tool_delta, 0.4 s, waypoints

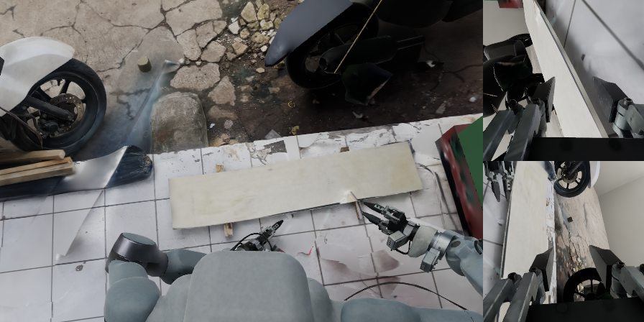R 380 1200 246, -76 37 54, -7 -87 48, 45. L 130 1453 240, 69 37 62, -29 93 -23, 45. Camera 1502, -1 95 32, 100 1 0

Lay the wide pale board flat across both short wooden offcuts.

R500500500499500500501 L501420457504502498501
